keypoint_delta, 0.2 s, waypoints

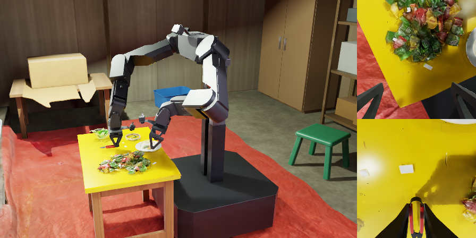R -333 779 1741, -1 100 0, 28 0 -96, 21. L -112 676 1534, -33 94 3, 9 0 100, 99. Base. Camera 807, 0 34 94, 100 0 0

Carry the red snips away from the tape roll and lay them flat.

R499502499498500492495500506 L500500500500500504499500495 B500500500
